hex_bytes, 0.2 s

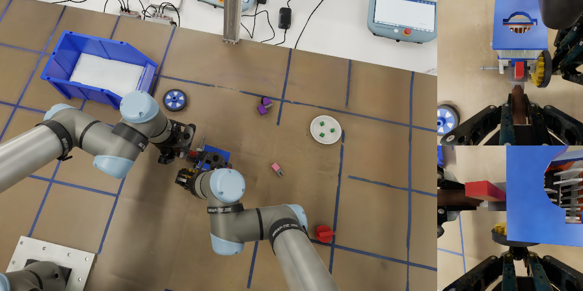R -95 914 160, -39 91 16, 87 42 -25, 19. L -131 867 260, 15 99 -4, -26 0 -97, 23. Camera 972, 0 95 31, 100 0 0

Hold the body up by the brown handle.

7FA7FF804800800800F49800800800800800800FF2
